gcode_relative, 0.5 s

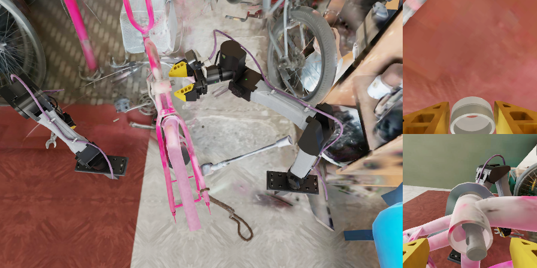R 168 81 588, -36 93 -2, 93 36 -1, 65. L 180 644 108, 4 1 -100, 66 -75 2, 33. Camera -264 -29 1221, 40 2 -92, 9 -100 2

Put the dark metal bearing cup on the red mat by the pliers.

T1 G91 G1 X0.0 Y0.0 Z0.0 A0.0 B0.0 C0.0 S65.5
T2 G91 G1 X-0.1 Y2.1 Z-44.1 A0.0 B0.4 C0.9 S0.0
